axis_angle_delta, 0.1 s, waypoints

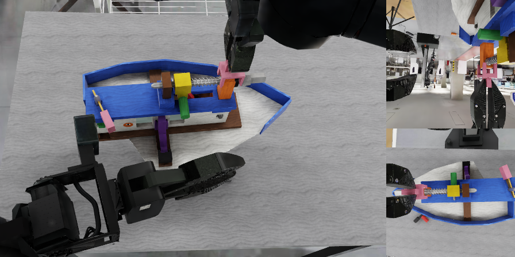R 490 -123 342, 1 0 -100, 100 8 1, 10. L 333 -113 308, 27 -95 -15, 7 -13 99, 36. Camera 153 3 867, 40 -10 -91, -6 -99 8

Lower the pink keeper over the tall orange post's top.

right position: 0.0 0.0 -1.1; rotation: -0.87 0.48 0.10 0.2; gripper: 0.0
left position: 0.0 0.0 0.0; rotation: -0.77 0.56 0.30 0.3; gripper: 3.6
